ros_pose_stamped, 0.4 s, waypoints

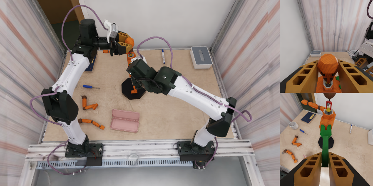R 270 -2 321, 69 23 -68, 35 -94 4, 14. L 394 40 414, 6 -100 -6, -100 -6 -1, 40. Camera -171 4 939, 50 -1 -87, -2 -100 0
right_pose: {position: {x: 0.2700, y: -0.0024, z: 0.3212}, orientation: {x: -0.901, y: -0.170, z: -0.395, w: 0.055}}
right_gripper: {position: 0.0137}
left_pose: {position: {x: 0.3937, y: 0.0398, z: 0.4138}, orientation: {x: 0.527, y: -0.503, z: 0.502, w: 0.466}}
left_gripper: {position: 0.0396}

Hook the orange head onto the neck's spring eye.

right_pose: {position: {x: 0.2612, y: -0.0115, z: 0.3486}, orientation: {x: -0.891, y: -0.162, z: -0.416, w: 0.077}}
right_gripper: {position: 0.0000}
left_gripper: {position: 0.0000}
